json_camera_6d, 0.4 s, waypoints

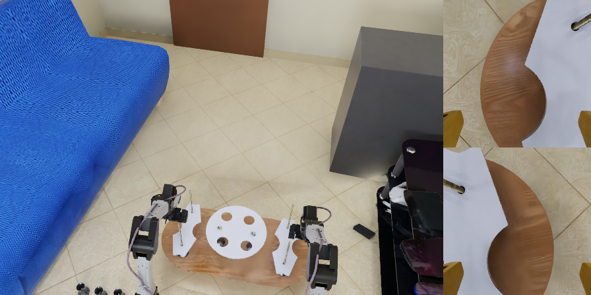R 378 409 1651, 8 38 92, 97 19 -16, 89. L -231 334 1734, 8 41 91, 99 9 -13, 90. Camera 1697, 0 -71 -70
{"right": {"position": [0.378, 0.409, 1.651], "rotation": [0.238, -0.906, 0.351, 0.968, 0.190, -0.164], "gripper": 0.089}, "left": {"position": [-0.231, 0.334, 1.734], "rotation": [0.138, -0.905, 0.401, 0.988, 0.094, -0.126], "gripper": 0.090}}

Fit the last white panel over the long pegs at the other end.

{"right": {"position": [0.418, 0.407, 1.632], "rotation": [0.209, -0.913, 0.351, 0.977, 0.180, -0.115], "gripper": 0.090}, "left": {"position": [-0.275, 0.302, 1.727], "rotation": [0.169, -0.920, 0.353, 0.981, 0.122, -0.151], "gripper": 0.090}}
